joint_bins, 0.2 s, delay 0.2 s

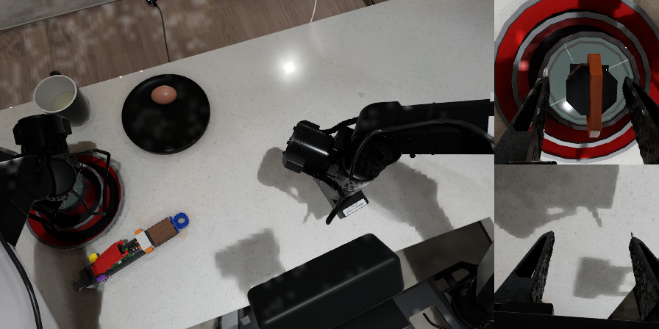R joints 44 102 -81 53 -13 126, 262 -142 106, 2 1 -100, -99 -10 -2, 60. L joints -11 120 -110 45 30 -52, 486 320 83, 32 37 -87, 72 -69 -3, 58. Camera 186 51 718, 29 -13 -95, -41 -91 0

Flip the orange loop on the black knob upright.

128 128 128 128 128 128 151 130 123 126 134 127 129 146
